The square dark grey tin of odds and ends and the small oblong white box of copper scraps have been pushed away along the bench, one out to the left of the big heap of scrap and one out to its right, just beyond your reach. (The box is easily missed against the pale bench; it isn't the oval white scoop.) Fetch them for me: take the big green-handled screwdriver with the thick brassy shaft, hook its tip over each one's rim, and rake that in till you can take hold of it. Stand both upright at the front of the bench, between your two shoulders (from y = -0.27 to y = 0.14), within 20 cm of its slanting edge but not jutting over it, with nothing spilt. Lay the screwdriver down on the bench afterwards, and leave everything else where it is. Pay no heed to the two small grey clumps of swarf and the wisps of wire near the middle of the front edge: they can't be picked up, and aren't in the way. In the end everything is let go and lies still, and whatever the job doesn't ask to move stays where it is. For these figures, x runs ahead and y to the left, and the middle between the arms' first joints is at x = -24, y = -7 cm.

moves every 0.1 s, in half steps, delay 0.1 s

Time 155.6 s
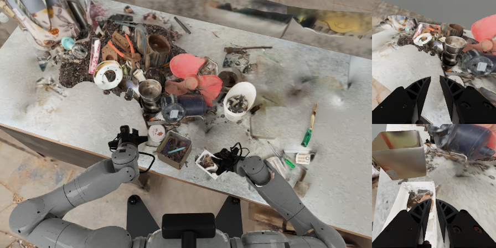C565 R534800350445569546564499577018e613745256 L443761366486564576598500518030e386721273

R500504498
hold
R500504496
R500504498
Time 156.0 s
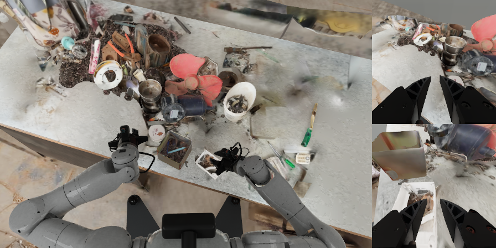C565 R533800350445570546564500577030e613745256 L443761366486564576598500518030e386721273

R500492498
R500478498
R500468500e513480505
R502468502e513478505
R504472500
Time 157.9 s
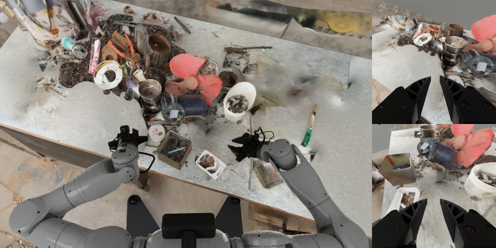C565 R559773361441566545563503578030e622725258 L443761366486564576598500518030e386721273

R598402533510504501500e513436491
R541456512e506474495
R508492501
hold
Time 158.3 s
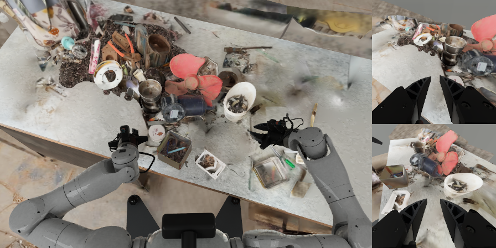C565 R572761366441564550565500576030e624715257 L443761366486564576598500518030e386721273

hold
hold
hold
hold
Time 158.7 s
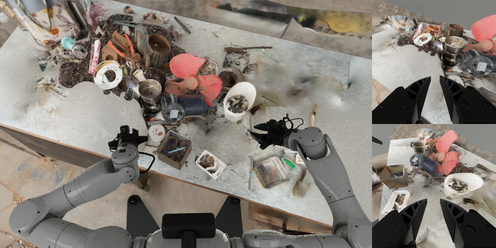C565 R572761366441564549564500576030e624715257 L443761366486564576598500518030e386721273

hold
hold
hold
hold
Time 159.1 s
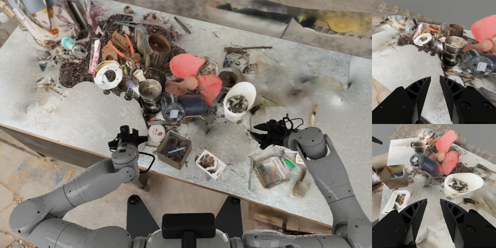C565 R572761366441564549564500577030e624716257 L443761366486564576598500518030e386721273

hold
hold
hold
hold
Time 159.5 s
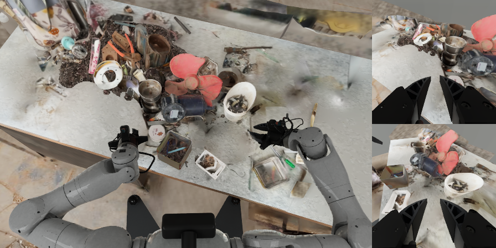C565 R572761366441564549564500577030e624716257 L443761366486564576598500518030e386721273

done
